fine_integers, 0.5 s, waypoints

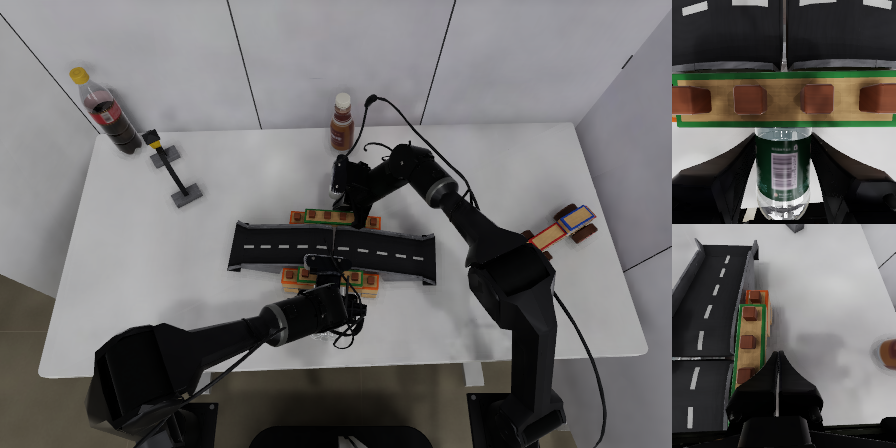R 417 -3 67, 5 58 -82, 99 -10 -1, 0. L 213 25 32, 26 0 -97, -11 -99 -2, 60. Camera 2 13 852, 43 -1 -90, -2 -100 0
41658,-344,6709,-19709,-17754,-6122,0,21256,2492,3231,-31008,1699,-4072,6020

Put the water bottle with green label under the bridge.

41665,-342,6718,-19708,-17756,-6109,0,21980,2176,3125,-31153,1657,-4273,4858
